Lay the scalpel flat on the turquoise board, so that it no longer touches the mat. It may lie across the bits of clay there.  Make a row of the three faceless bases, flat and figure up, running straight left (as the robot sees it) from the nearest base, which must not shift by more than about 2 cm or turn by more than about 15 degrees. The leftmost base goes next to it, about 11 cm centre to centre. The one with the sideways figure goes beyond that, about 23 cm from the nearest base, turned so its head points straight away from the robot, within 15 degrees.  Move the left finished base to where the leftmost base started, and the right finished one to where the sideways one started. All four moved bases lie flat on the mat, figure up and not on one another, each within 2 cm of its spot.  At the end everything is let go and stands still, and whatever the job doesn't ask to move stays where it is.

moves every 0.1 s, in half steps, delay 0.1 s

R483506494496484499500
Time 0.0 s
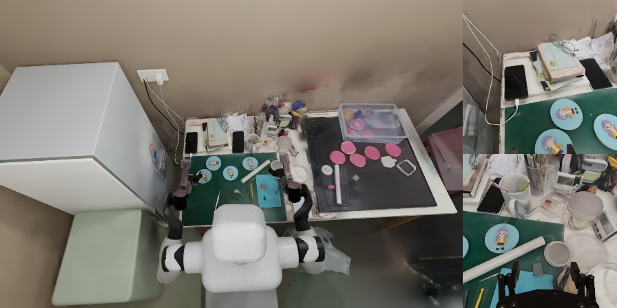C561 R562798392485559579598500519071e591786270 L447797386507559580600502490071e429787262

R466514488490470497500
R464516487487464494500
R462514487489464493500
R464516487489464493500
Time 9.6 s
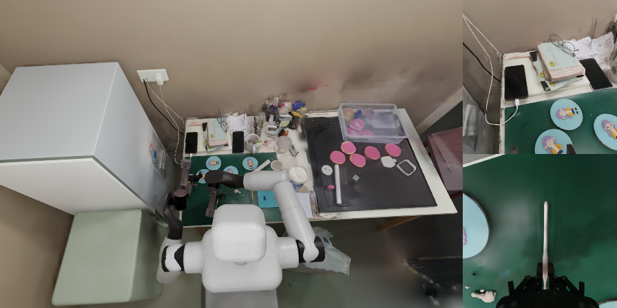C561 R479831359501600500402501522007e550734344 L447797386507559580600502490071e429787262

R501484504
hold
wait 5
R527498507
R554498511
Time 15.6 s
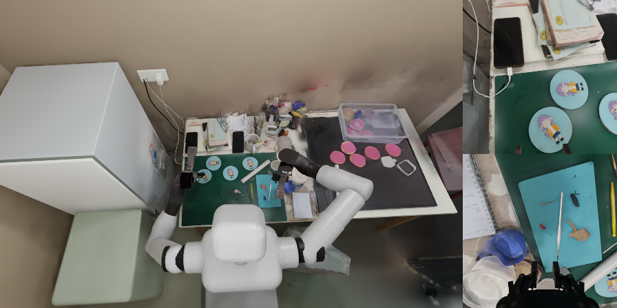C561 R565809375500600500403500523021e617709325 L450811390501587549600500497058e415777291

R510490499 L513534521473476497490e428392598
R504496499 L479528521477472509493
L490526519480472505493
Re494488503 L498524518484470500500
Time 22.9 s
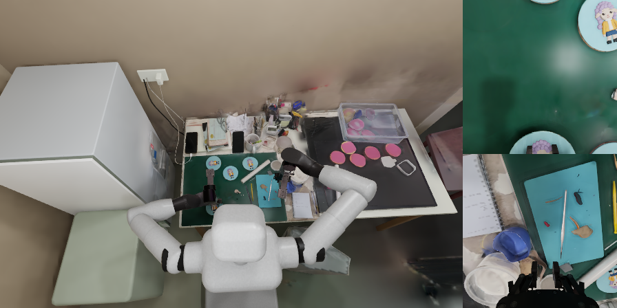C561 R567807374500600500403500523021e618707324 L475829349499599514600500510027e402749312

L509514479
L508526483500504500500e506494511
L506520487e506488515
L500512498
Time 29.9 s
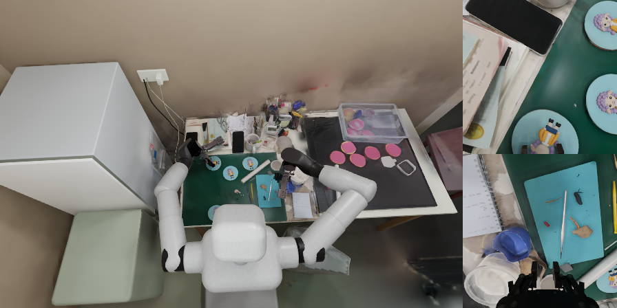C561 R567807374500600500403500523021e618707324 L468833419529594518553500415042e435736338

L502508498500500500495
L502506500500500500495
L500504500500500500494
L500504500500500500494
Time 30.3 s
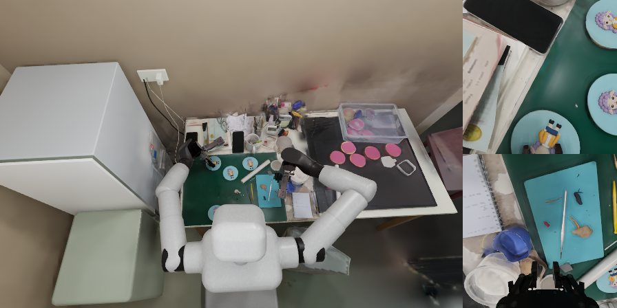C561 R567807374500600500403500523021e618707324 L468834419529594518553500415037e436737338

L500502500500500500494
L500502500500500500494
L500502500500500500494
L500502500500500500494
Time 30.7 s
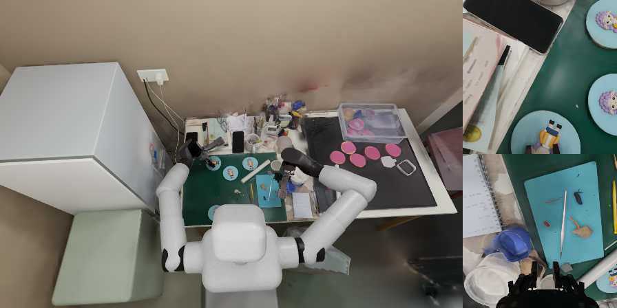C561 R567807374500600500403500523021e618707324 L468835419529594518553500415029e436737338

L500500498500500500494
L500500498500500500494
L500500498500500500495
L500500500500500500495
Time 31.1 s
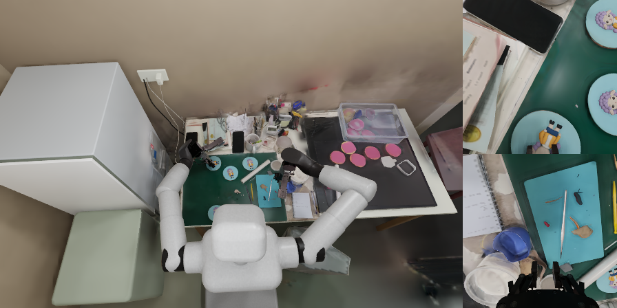C561 R567807374500600500403500523021e618707324 L468835419529594518553500415027e436737338

L500500500500500500507
L499490496
L497482492
L496466488
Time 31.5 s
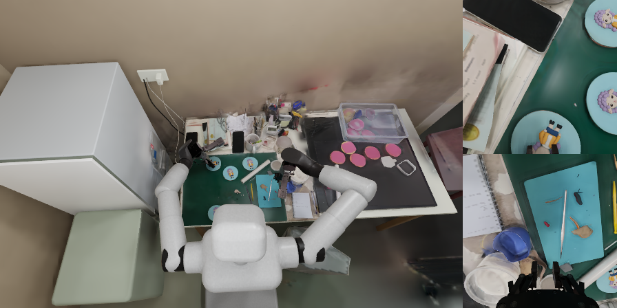C561 R567807374500600500403500523021e618707324 L468834418528594517553500415027e434736337

L496454488
L501466494
L502484502
L504494503
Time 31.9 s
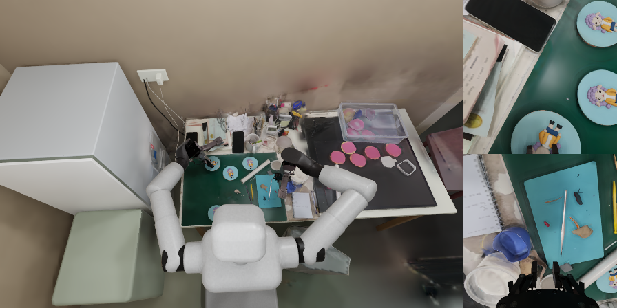C561 R567807374500600500403500523021e618707324 L467829416528594518553500415027e428731336

L502496504
L502496504
L502496504
L502496504
L501496504
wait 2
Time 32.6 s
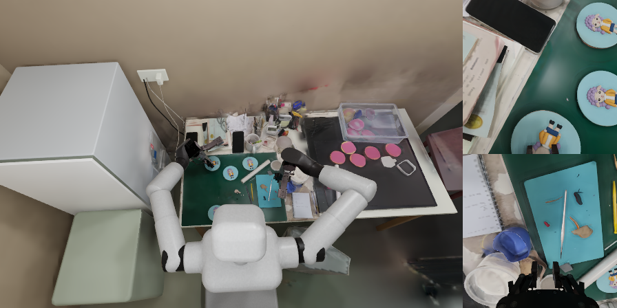C561 R567807374500600500403500523021e618707324 L467829416529594518553500415027e427731336

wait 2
L494500472500516500500
L489500447500530500500
L477502432498536500500
L477500432498538500500
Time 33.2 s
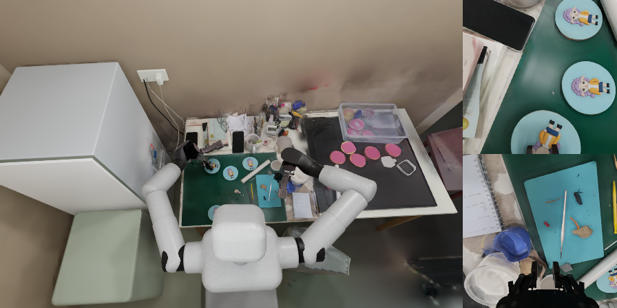C561 R567807374500600500403500523021e618707324 L466828410532594514540500408027e423728335

L477500432500538502500
L479502430500538502500
L481502428498538500500e458490475
L479502430498536500500e460492475
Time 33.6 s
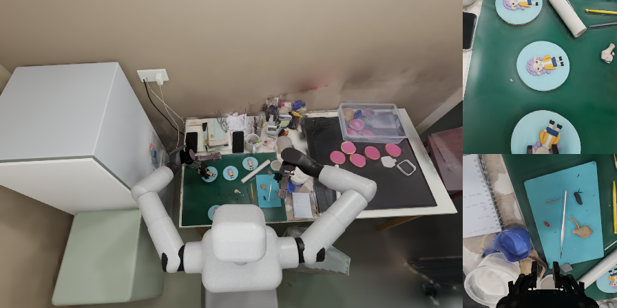C561 R567807374500600500403500523021e618707324 L463828396534594505513500401027e415724331

L483500434500536500500
L483500430500538500500
L481500430498538500500
L479502430498536500500
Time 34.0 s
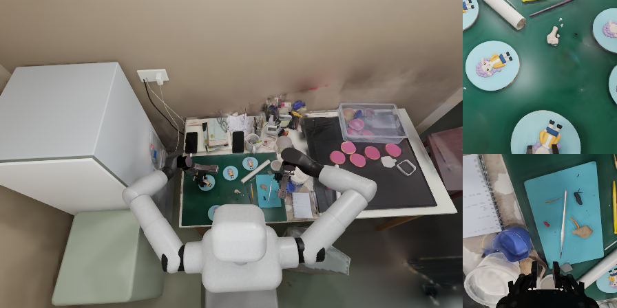C561 R567807374500600500403500523021e618707324 L459828383534594495485500401027e409721327

L481500432500536500500
L481500430500538502500
L481500430498538502500e470502472
L483500430498538500500e470508470
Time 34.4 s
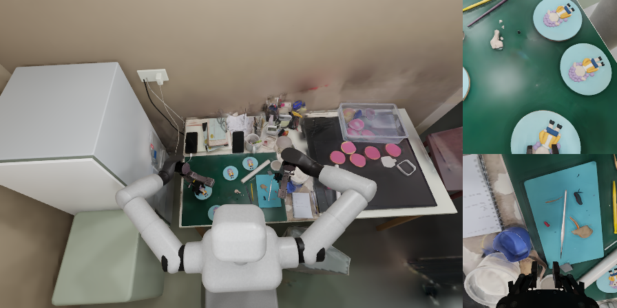C561 R567807374500600500403500523021e618707324 L455828369530594486458500409027e404718323

L487502431500536498500
L485502429500538498500
L483500430498538500500
L481500430498536500500
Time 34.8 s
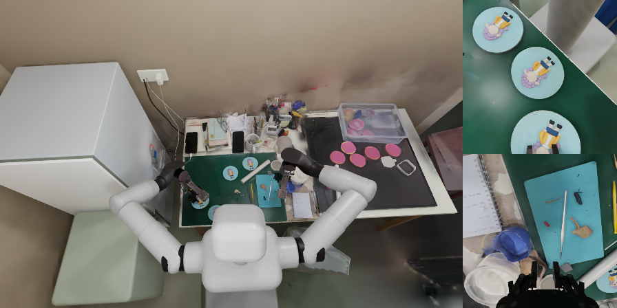C561 R567807374500600500403500523021e618707324 L452828356526594478435500424027e399719317

L483502430498536500500e474510469
L483506434498534500500e476516469
L496506456500520498500
L496516470500512498500
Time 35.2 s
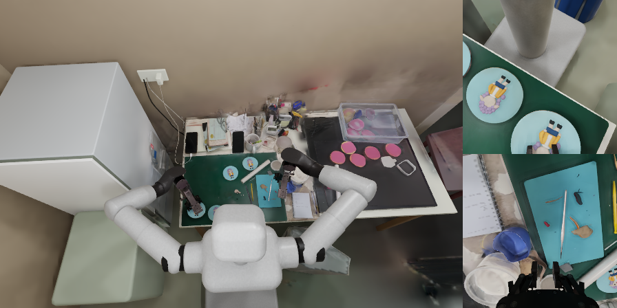C561 R567807374500600500403500523021e618707324 L449828344519594472418500442027e395719313

L495526474500510500500
L495522476
L498518484
L499520490
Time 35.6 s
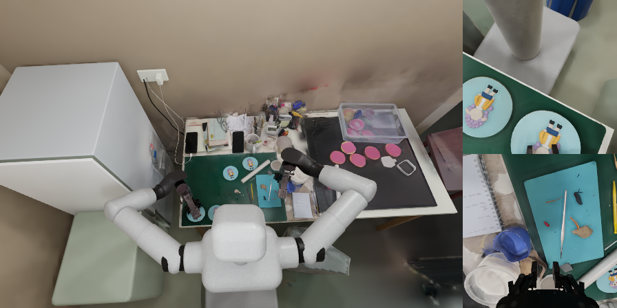C561 R567807374500600500403500523021e618707324 L448831340518594472415500447027e395721312

L497518492
L497514492e498516496
L498510496e497516494
L499508496
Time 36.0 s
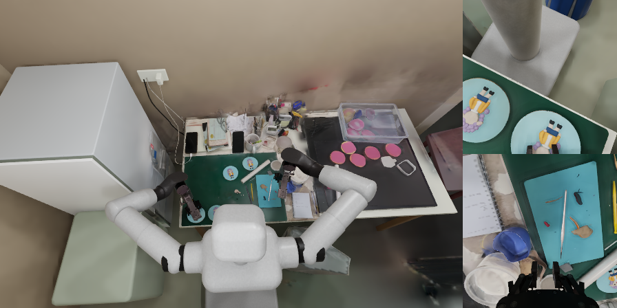C561 R567807374500600500403500523021e618707324 L448834339518594472415500447027e395722312

L498504498500500500514
L498502498500500500510
L498498498500500500511
L498494498
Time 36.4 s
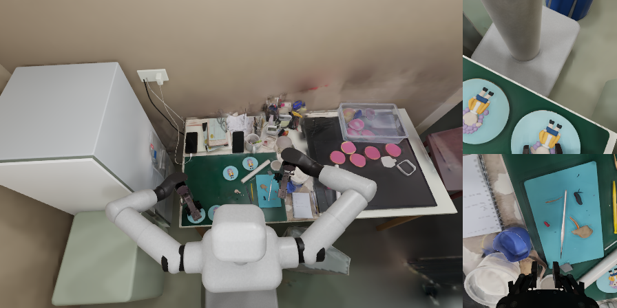C561 R567807374500600500403500523021e618707324 L448834339518594471415500447038e394723312

L498482498
L500472500
L502480500
L502494500
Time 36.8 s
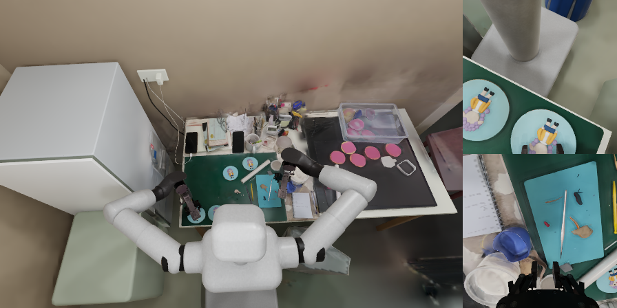C561 R567807374500600500403500523021e618707324 L448831339518594471415500447041e393722311

hold
hold
L509486511500482500500
L519474524500466502500
L522476531502464502500
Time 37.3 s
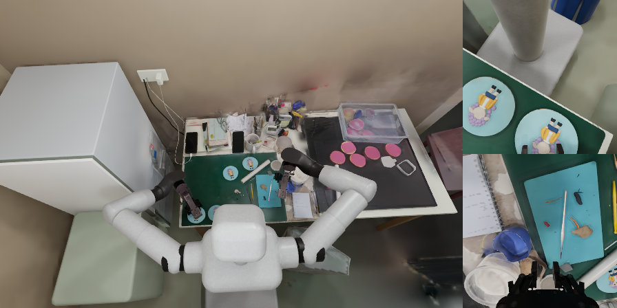C561 R567807374500600500403500523021e618707324 L449829340520594473420499440041e393722310

L524486529504464501500
L524494529502462502500
L524496529502462502500
L522500529502462502500
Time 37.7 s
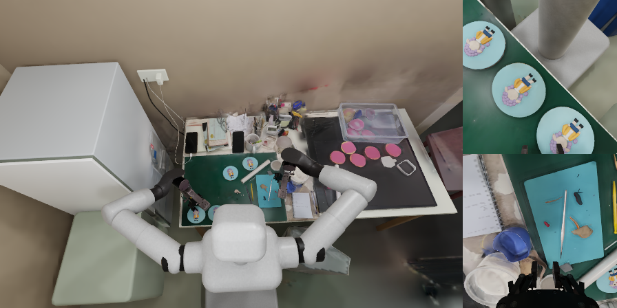C561 R567807374500600500403500523021e618707324 L454826347525595481440500420041e393721310

L523502525500464502500
L525502525500464502500
L526502527500464502500
L525502525500464502500
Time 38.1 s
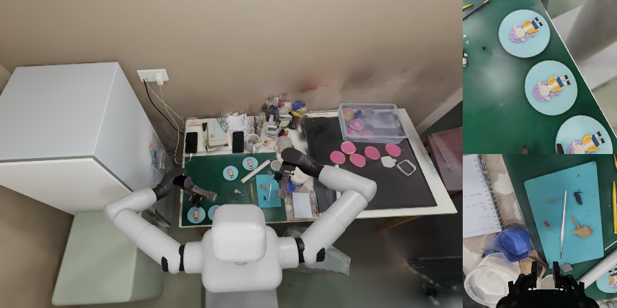C561 R567807374500600500403500523021e618707324 L458826353527596490465500406041e394722311

L526502527500462502500
L525502525500462502500
L525502525500464502500
L525502525500464502500e509528507
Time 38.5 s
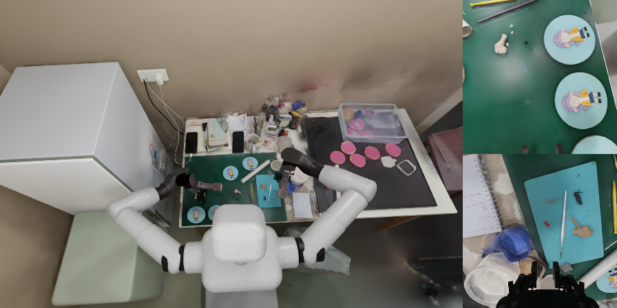C561 R567807374500600500403500523021e618707324 L463826360527596498493500400041e395725312

L525502525500464502500e509532507
L527502525498464502500
L525502525498464502500
L526502529498464502500
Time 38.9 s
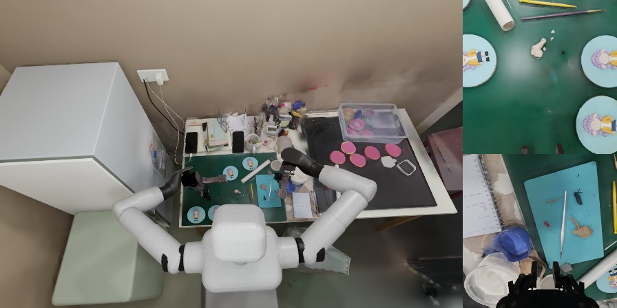C561 R567807374500600500403500523021e618707324 L468826365525597505521500402041e397730314

L524504527498462502500
L526504527500462502500
L525504525498464502500
L527504525498464500500
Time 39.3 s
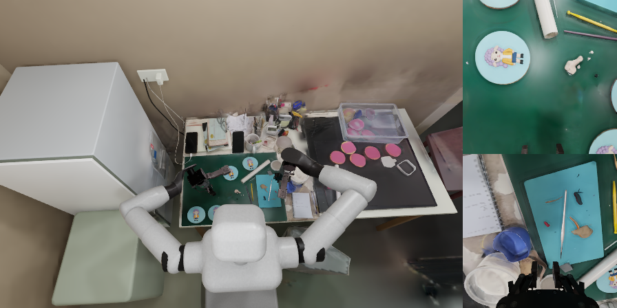C561 R567807374500600500403500523021e618707324 L472826372520597512547501412041e401737317

L528502527498462500500
L527504525496462501500e534544512
L529504524496462501500e537530517
L522504531498462502500
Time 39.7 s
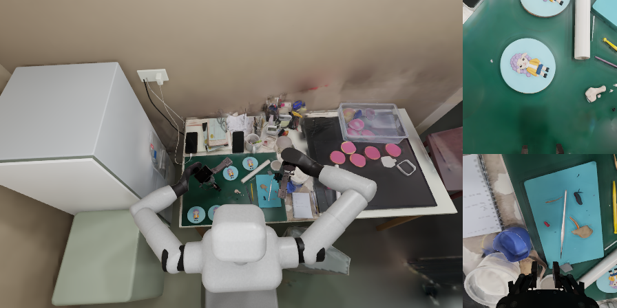C561 R567807374500600500403500523021e618707324 L477827377516598515570500429041e407747318

L524504529498462502500
L526504527498462500500
L526502527498464500500e535486534
L524502529498462500500e533474538
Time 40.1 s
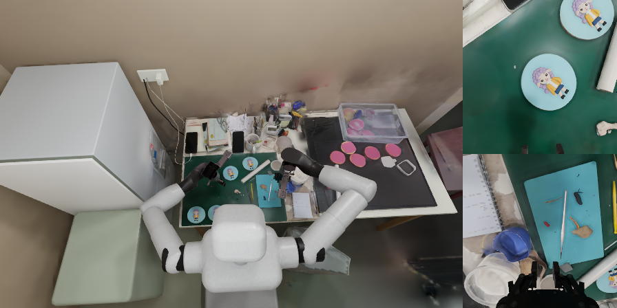C561 R567807374500600500403500523021e618707324 L482827383510598517587499451041e415752322

L517500534499464504500
L520502532498464502500
L522502529498462502500
L524500529496462501500
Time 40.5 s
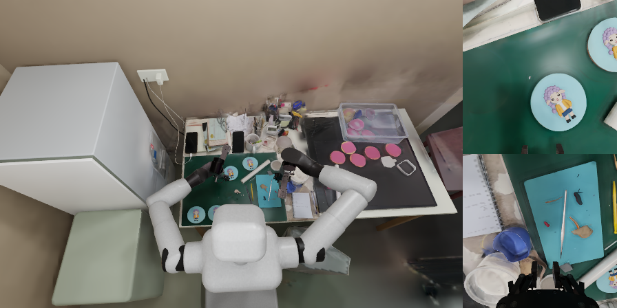C561 R567807374500600500403500523021e618707324 L486827389504598517597500478041e423750328

L526500529496462501500
L524500531498462500500e551496522
L524500529498464500500e551496518
L512500519498480502500
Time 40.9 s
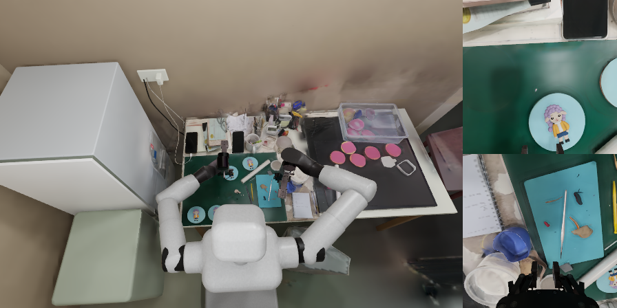C561 R567807374500600500403500523021e618707324 L491827395500599516600499506041e433750332

L514500514498482500500
L512500517500478500500
L514500516500480498500
L511500511498484498500
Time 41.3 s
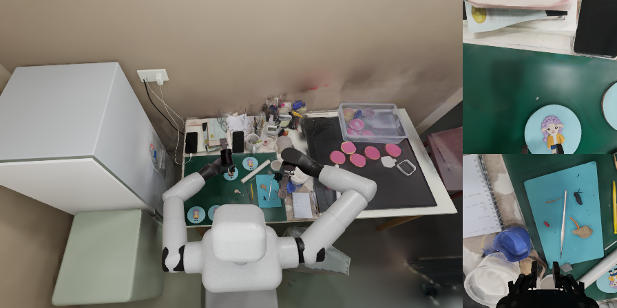C561 R567807374500600500403500523021e618707324 L493828398497599515598500520041e439750334

L507500511498486500500
L509498511500486500500
L509498511500484500500e528510498
L509500511498486500500e530510498
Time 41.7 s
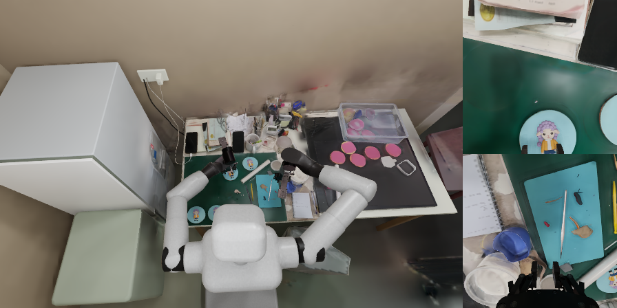C561 R567807374500600500403500523021e618707324 L495827401496599514595500531041e444750334

L510504503498492498500
L504502499
hold
hold
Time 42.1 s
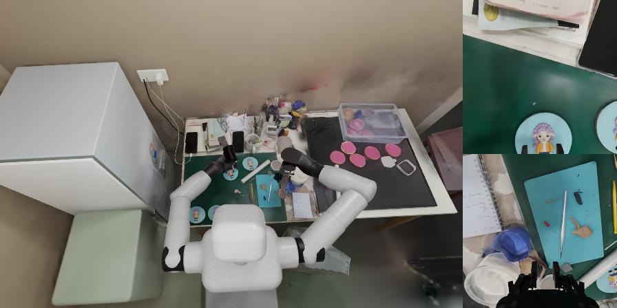C561 R567807374500600500403500523021e618707324 L496827402496599513593500536041e447751334

L499514506
L498524512
L497526510
L497516506
L498514502
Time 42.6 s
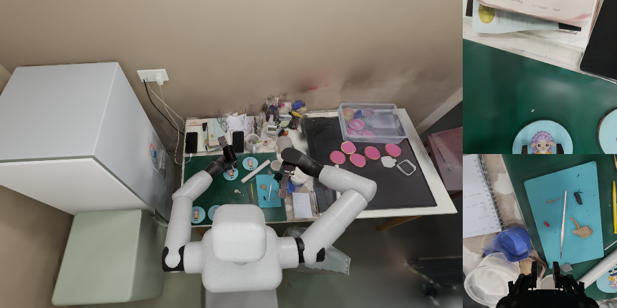C561 R567807374500600500403500523021e618707324 L496831404496599513593499536041e450752334

L498514502
L500516502
L500516500e515512494
L500514498e513512494
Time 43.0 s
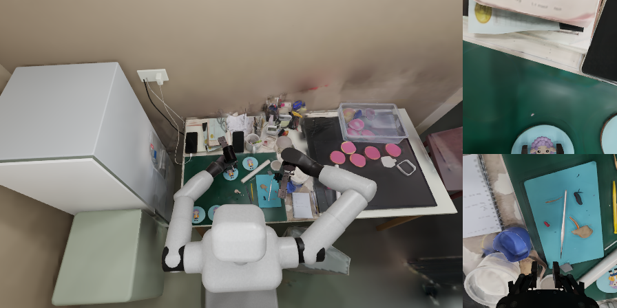C561 R567807374500600500403500523021e618707324 L496833405495599513593500536041e451752334

L503512496498500498495
L502506498500500500495
L500504500500500500494
L500506500500500500494
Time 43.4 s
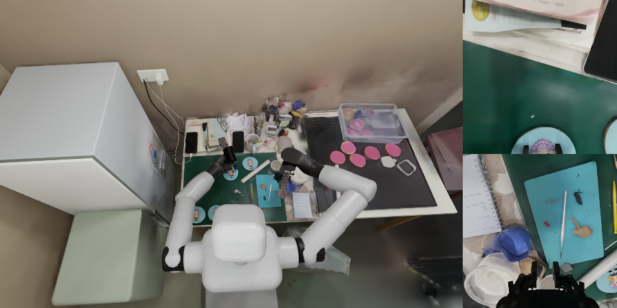C561 R567807374500600500403500523021e618707324 L496835405496599513593499536037e452753334

L500504500500500500494
L502502498500500500494
L500502498498500500494
L500502498498500500494
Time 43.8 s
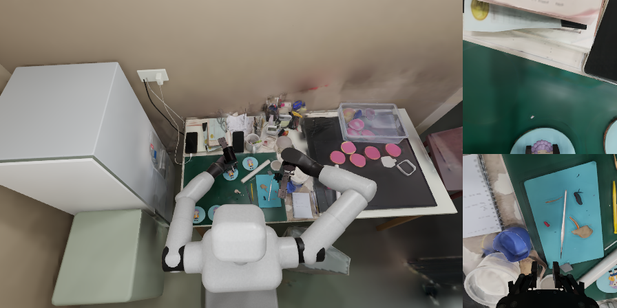C561 R567807374500600500403500523021e618707324 L496835405496599513593499536029e453753334

L500502498500500500494
L500502498500500500495
L500502498500500500495
L500502500500500502507
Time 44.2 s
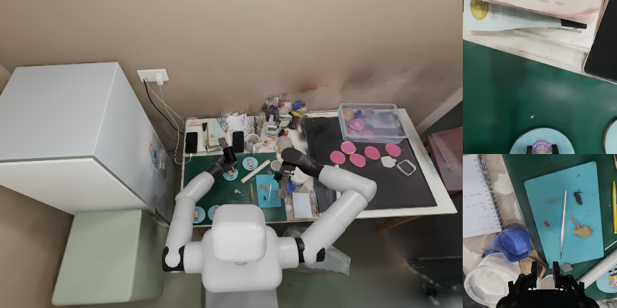C561 R567807374500600500403500523021e618707324 L496835405496599513593499536027e453753334

hold
hold
hold
hold
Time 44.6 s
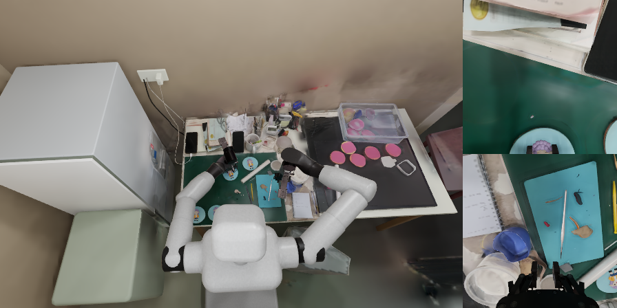C561 R567807374500600500403500523021e618707324 L496835405495599513593500536027e453753334

L494490499
L490480497
L486468500
L486458502
L491470505
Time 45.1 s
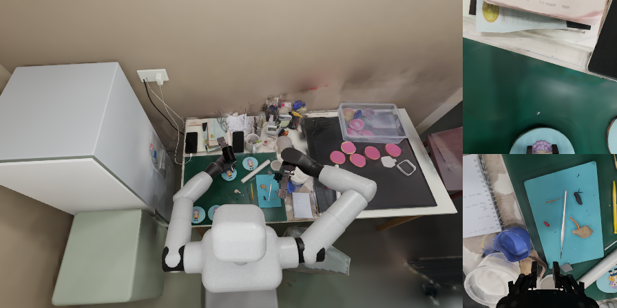C561 R567807374500600500403500523021e618707324 L494832404494599512593501536027e450753334

L499486506
L502494502
L502494502
L500496502
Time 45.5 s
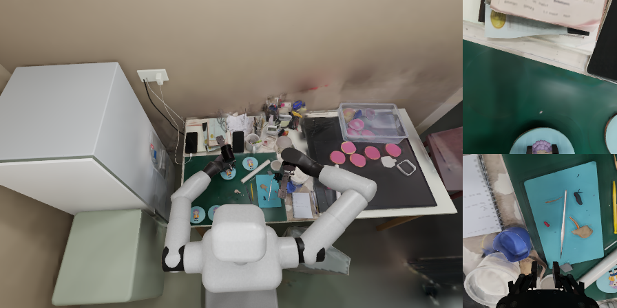C561 R567807374500600500403500523021e618707324 L493829404495599513593501536027e447753334

L500496502
L502496502
L502498502
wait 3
L471498498
L441498494500502500500
L420502490
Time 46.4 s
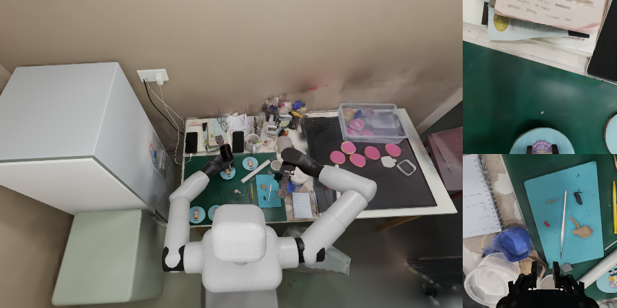C561 R567807374500600500403500523021e618707324 L490828404495599513594500535027e444753333

L424502488
L428500487498502500500
L426500487
L426502487500502500500
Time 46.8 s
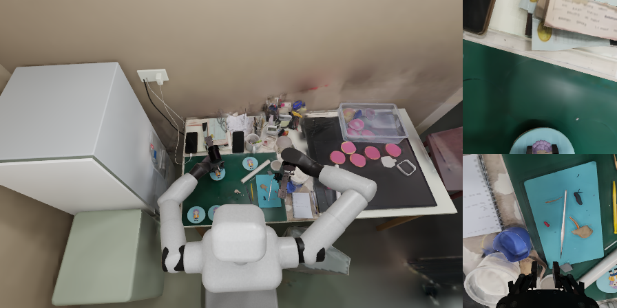C561 R567807374500600500403500523021e618707324 L475828402495599513594500534027e432753330

L426502489
L426506487
L434510488500502500500
L452510490
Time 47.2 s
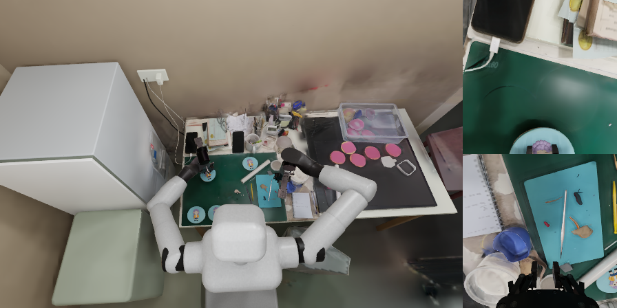C561 R567807374500600500403500523021e618707324 L461828400496599513594500533027e422753325

L469518494
L479526497
L485522494
L489518493
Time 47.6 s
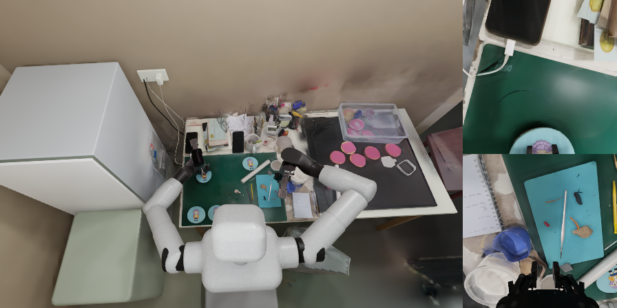C561 R567807374500600500403500523021e618707324 L455831400496599514594499533027e418753323

L494518497
L493520495
L495516495
L498510496
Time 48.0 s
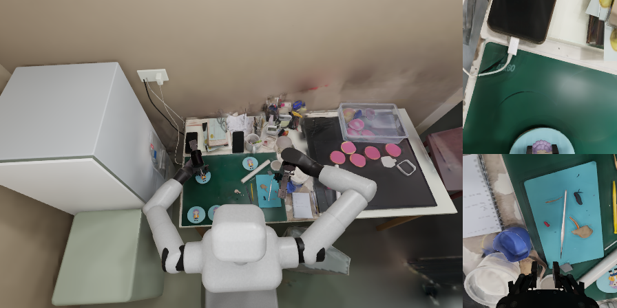C561 R567807374500600500403500523021e618707324 L454834400496599514594499533027e418754323

L498508496
L499506496498502500514
L499506496498502500510
L500500498500500500511
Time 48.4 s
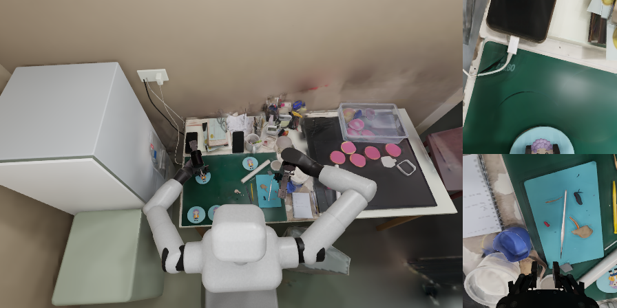C561 R567807374500600500403500523021e618707324 L454834399496599513595499533034e418754323

L500494498
L498484498
L498474498
L498480502
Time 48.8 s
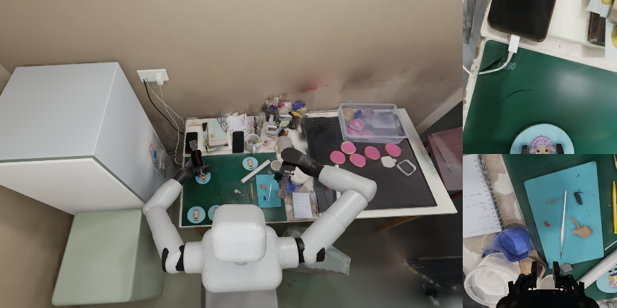C561 R567807374500600500403500523021e618707324 L454833399496599513595500533041e418754323

L500492502
hold
hold
L508488503500502502500
L517474504502504502500
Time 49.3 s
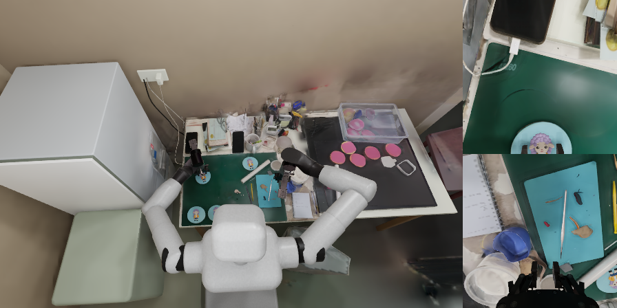C561 R567807374500600500403500523021e618707324 L454831399496599513595500533041e417753323

L546472512508512501500
L565478516512516502500
L556488509510512503500
L556496509510514503500
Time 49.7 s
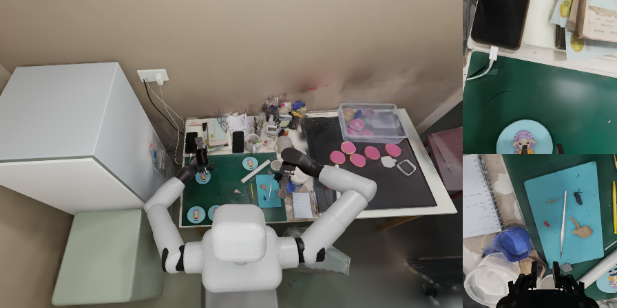C561 R567807374500600500403500523021e618707324 L462826401495598519597500526041e420753325

L562502514512516502500
L574502513512518502500e529494520
L572502513512516502500e531492520
L571500515512518502500
